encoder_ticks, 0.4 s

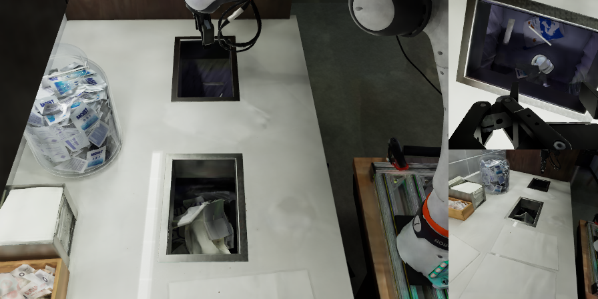R joints -45 32 4 -85 -11 124 -55, 535 -507 128, 0 -17 -99, -32 93 -16, 70. Camera 442 521 901, 2 -64 -77, -100 -4 0
1538,2417,2097,1080,1927,3457,1420,70

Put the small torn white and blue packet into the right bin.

1536,2407,2098,1068,1927,3463,1422,71
